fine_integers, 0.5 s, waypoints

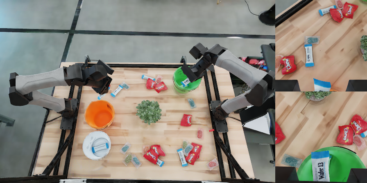R 178 -268 171, -17 38 -91, 83 55 8, 26. L 83 218 198, 31 -41 -86, -68 -72 10, 22. Camera -305 24 1045, 41 1 -91, 2 -100 -1
17836,-26803,17111,-12917,-24648,-3785,2582,8267,21761,19816,25970,-9919,6605,2208

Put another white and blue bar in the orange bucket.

19627,-28057,12287,-14556,-23206,-2529,2185,1102,24614,17191,25445,-11593,7162,1732
